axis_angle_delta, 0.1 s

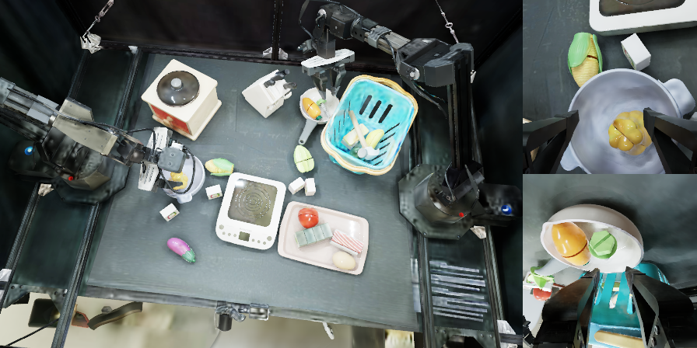R 282 -165 58, -49 -17 -86, 52 -85 -13, 27. L 2 209 73, 11 -54 -84, -97 12 -20, 61. Camera -299 -10 877, 36 2 -93, 9 -100 2

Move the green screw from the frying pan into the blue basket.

right position: 0.0 0.2 0.7; rotation: 0.86 0.05 0.51 1.2; gripper: 2.7
left position: 0.0 0.0 0.0
